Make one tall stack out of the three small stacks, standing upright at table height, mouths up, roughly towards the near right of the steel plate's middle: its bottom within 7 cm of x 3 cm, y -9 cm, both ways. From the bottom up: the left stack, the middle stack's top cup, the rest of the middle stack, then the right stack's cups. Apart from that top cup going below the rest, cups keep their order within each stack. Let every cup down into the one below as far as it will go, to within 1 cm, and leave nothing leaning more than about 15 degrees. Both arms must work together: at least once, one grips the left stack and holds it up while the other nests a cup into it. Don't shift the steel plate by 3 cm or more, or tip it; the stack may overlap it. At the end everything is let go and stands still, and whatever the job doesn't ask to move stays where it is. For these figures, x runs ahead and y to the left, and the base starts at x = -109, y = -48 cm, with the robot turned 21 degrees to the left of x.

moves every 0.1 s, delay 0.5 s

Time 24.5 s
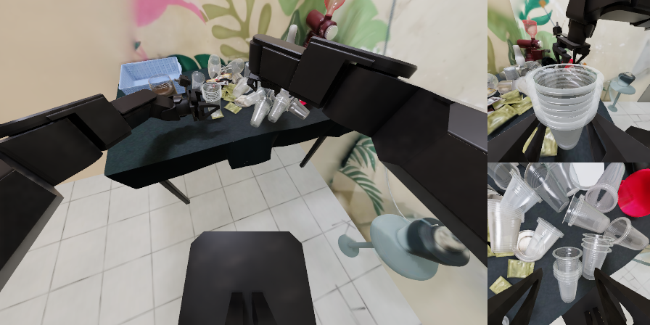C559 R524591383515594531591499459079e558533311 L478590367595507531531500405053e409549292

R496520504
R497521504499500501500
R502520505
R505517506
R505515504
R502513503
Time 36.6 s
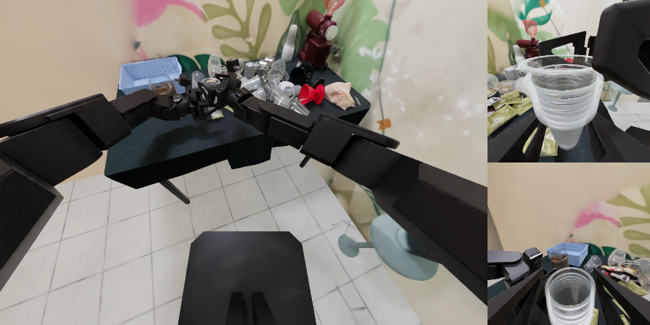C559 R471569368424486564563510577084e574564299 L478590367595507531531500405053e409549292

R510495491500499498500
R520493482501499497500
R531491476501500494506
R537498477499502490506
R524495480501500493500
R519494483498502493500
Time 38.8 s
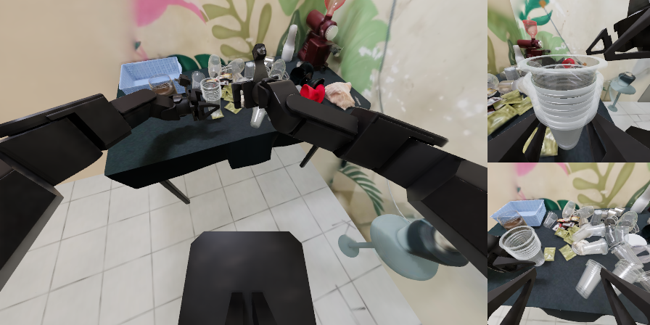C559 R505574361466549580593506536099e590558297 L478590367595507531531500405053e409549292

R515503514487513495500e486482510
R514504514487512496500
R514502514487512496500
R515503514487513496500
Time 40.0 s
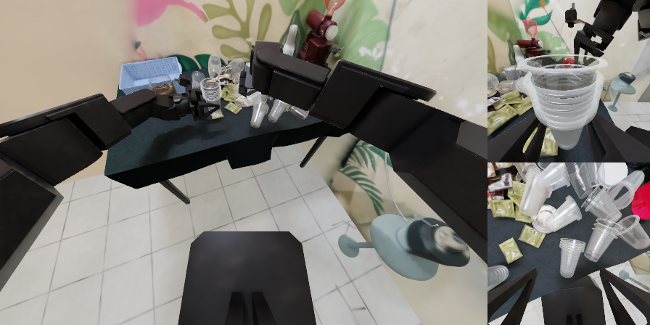C559 R517585368504591541599501488097e573541308 L478590367595507531531500405053e409549292

R504502506496505501495
R503503506495506501500
R503502506494506501500e486487503
R503501507494506502500e485484503
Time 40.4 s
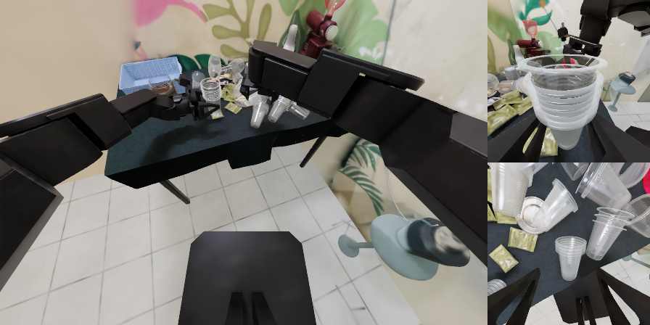C559 R517592371505597524596501474087e565538310 L478590367595507531531500405053e409549292

R507494511499505499500
R507494508500504499500
R504496504
R502495503
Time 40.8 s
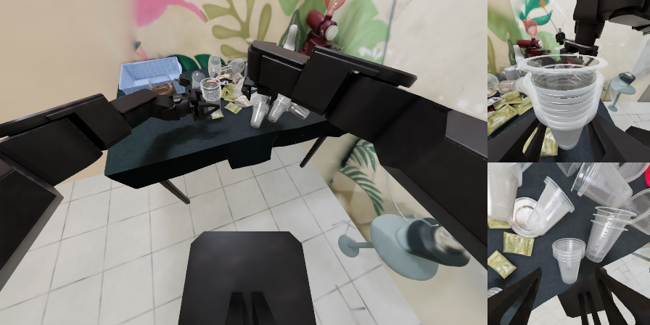C559 R518594372505599516595500467082e561536311 L478590367595507531531500405053e409549292

R501494503
R502495503
R501495502
R500497501
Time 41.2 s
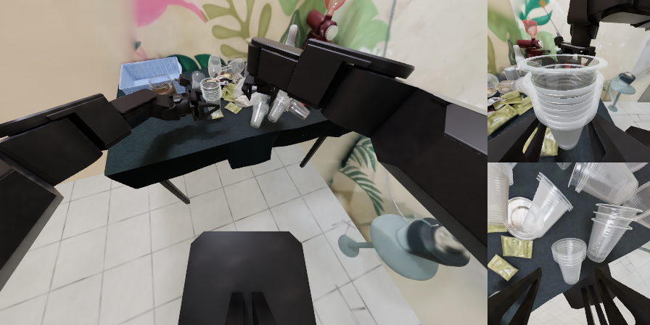C559 R518595374505599512593500463082e558533311 L478590367595507531531500405053e409549292

hold
hold
hold
R497509502500496500500
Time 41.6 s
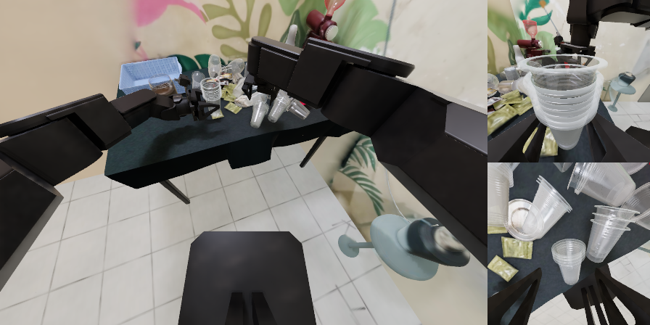C559 R518595374505599512593499463082e558533311 L478590367595507531531500405053e409549292

R494520504500492500500
R497531502499495500500
R501541499
R504540496497502500500
R504530496497503501500
R501519496
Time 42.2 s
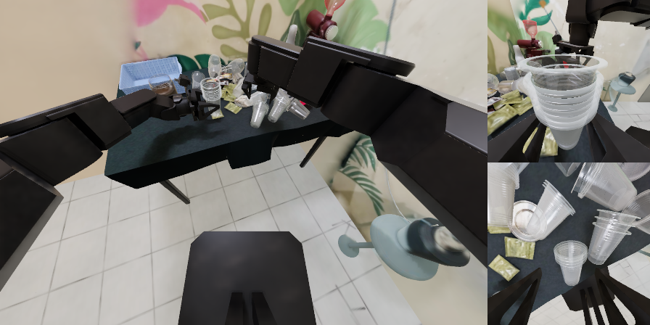C559 R518594376505599514594500467082e557533311 L478590367595507531531500405053e409549292

R501511497
R500508497
R499507496
R499507495499500500495
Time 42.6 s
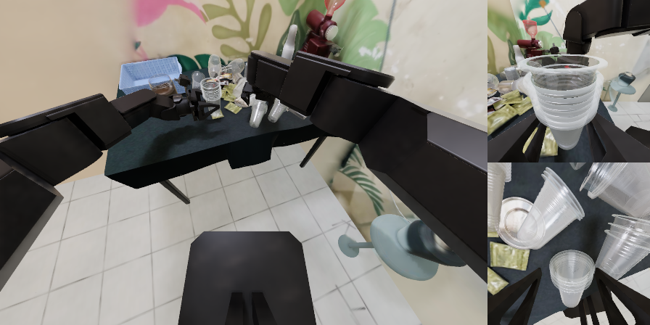C559 R518605378506599515595499470082e553537310 L478590367595507531531500405053e409549292

R499507496499500500495
R499507496499499500490
R499506496499500500490
R499503497499500500490
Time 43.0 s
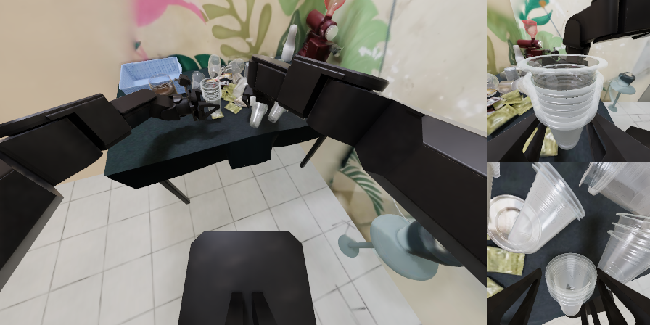C559 R518607378505599514595499469082e552539310 L478590367595507531531500405053e409549292

R499501499499500500490
R499501499500500500495
R500501499500500500495
R499489500504495500495
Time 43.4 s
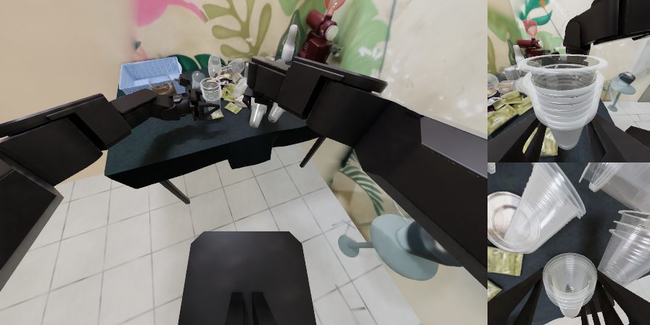C559 R518608377505599514595499469071e552539310 L478590367595507531531500405053e409549292

R500478502509491498505
R500468504514488498500
R502465505515488498500
R496464501515487500500
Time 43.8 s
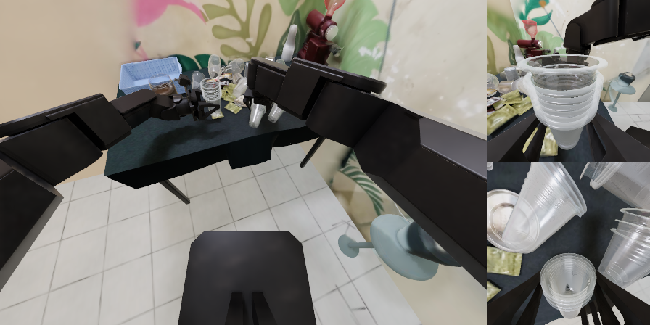C559 R518608377505599513595499469068e552540310 L478590367595507531531500405053e409549292

R492462501516486500500
R492460501516486500500
R493460500516487500500
R494460501517487500500
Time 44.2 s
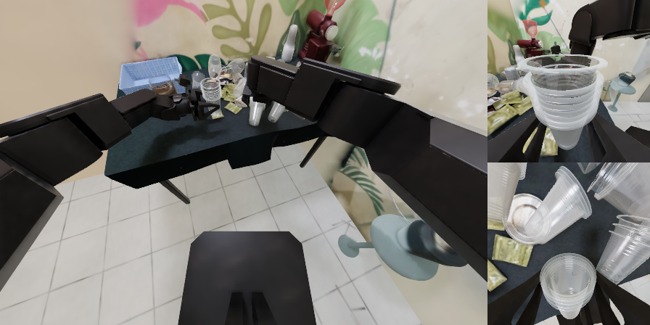C559 R516603377505597525598501479068e559540310 L478590367595507531531500405053e409549292

R494461500516487500500
R494462499516487500500
R495461500517487500500
R494462499516488501500
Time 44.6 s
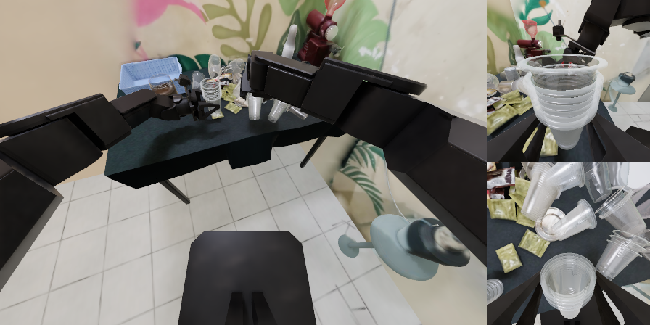C559 R512592376498590543600503497068e569539309 L478590367595507531531500405053e409549292

R494463499515489502500
R491462499515488503500
R491462499515488504500e517502495
R492462499515489506500e516504494
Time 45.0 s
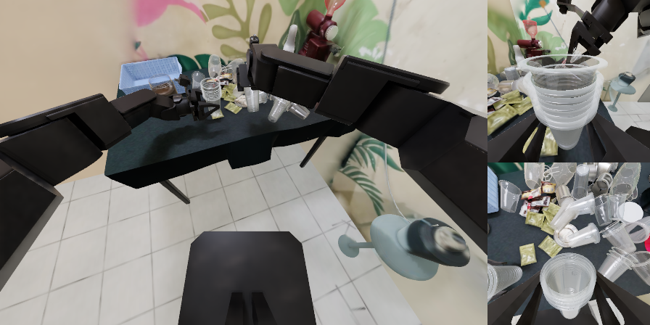C559 R508581376488579560599503516068e575538308 L478590367595507531531500405053e409549292

R490468497513489508500
R490476495511489506500
R490476496511489506500
R490472498512489507500
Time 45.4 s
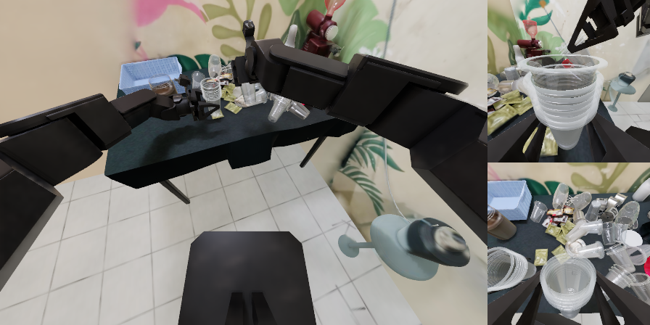C559 R502569375474566571594501534068e581538307 L478590367595507531531500405053e409549292

R491473498512490507500
R488481497511491507500
R483486496510490507500
R479495495508491506500
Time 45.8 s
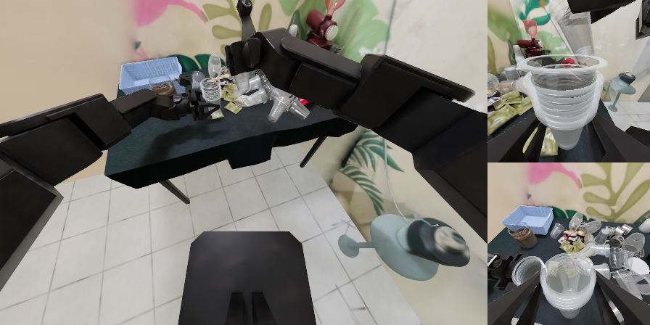C559 R495557374455548576587501550068e584539306 L478590367595507531531500405053e409549292

R480500498507494505500e489515499
R480502498505495504500e487515500
R484504499502496504500
R490502502503498503500
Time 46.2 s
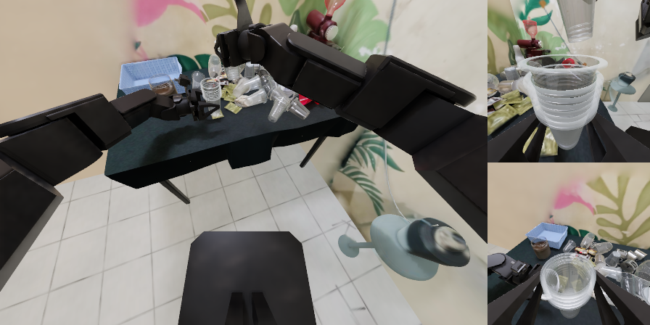C559 R487547372438529573576501564068e585541305 L478590367595507531531500405053e409549292

R493500503503499502500
R493502501502498502500
R493501501
R495502503502500501500
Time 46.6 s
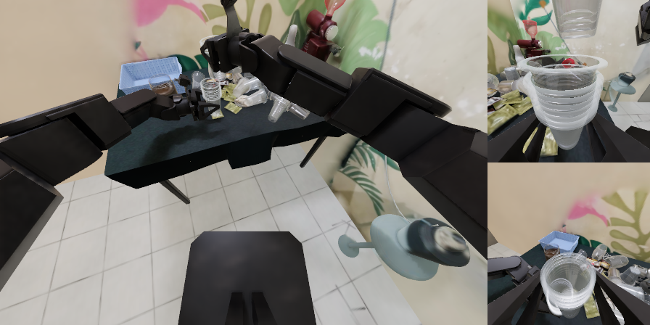C559 R479547369429518568569500572068e582546305 L478590367595507531531500405053e409549292

R494501501502499501500
R494503501501498500500
R496502502
R499501503
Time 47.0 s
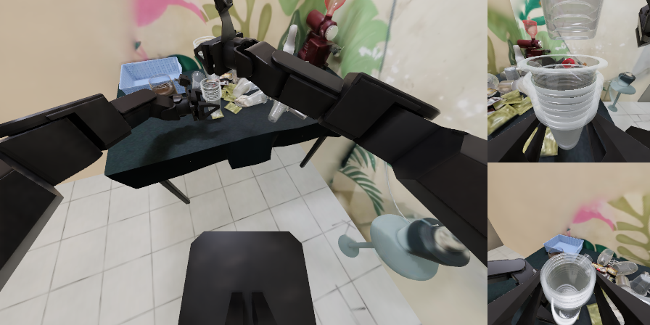C559 R474547368425512565566500575068e580548305 L478590367595507531531500405053e409549292

R501500503
R501499502
R501499503
R501499502
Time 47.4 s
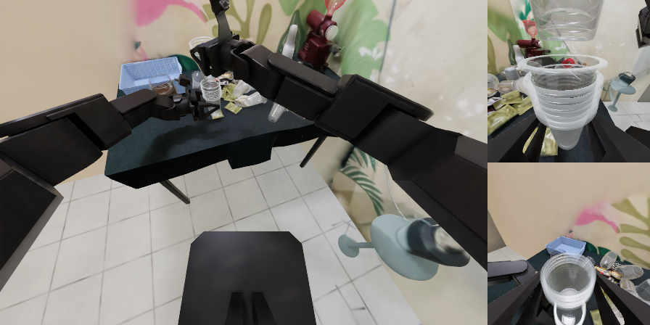C559 R471548367423509564564500577068e578549305 L478590367595507531531500405053e409549292

R501499502
hold
hold
hold
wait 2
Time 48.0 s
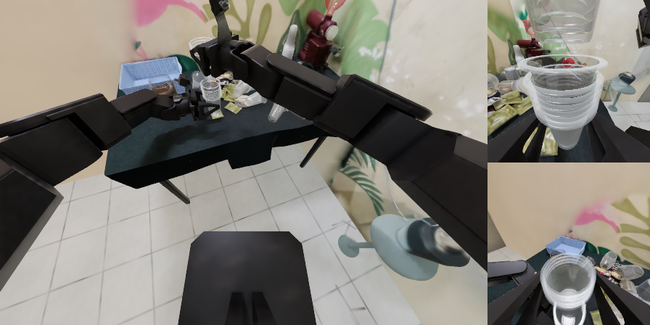C559 R471548368424510564564500577068e578549305 L478590367595507531531500405053e409549292

R501502500499500501500
R501506500497500502500
R501514500
R501523500
R501531500
R501531500
R500526500
R500520499
R499516499
R499514498
